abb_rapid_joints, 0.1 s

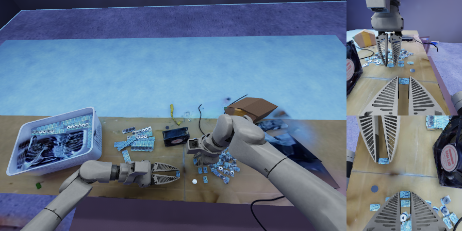R joints 11 -19 -105 -51 27 -19 64, 603 -76 25, -2 23 -97, 99 10 0, 25. L joints 26 40 69 -55 -42 -17 -60, 540 20 36, 10 -90 -43, -99 -11 0, 26. Camera 394 -9 759, 52 6 -85, 4 -100 -4
T_ROB_R: MoveAbsJ [11.5,-19.5,-105.3,-50.9,27.2,-19.1,64.2], vmax, fine, tool0;
T_ROB_R: g_MoveTo 25.2;
T_ROB_L: MoveAbsJ [26.2,39.9,69.2,-54.9,-42.4,-17.2,-59.9], vmax, fine, tool0;
T_ROB_L: g_MoveTo 25.7;

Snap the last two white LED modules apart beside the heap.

T_ROB_R: MoveAbsJ [11.2,-19.2,-105.4,-50.2,26.9,-18.6,64.2], vmax, fine, tool0;
T_ROB_R: g_MoveTo 0.0;
T_ROB_L: MoveAbsJ [25.4,40.2,71.5,-54.9,-43.9,-17.8,-59.3], vmax, fine, tool0;
T_ROB_L: g_MoveTo 0.0;
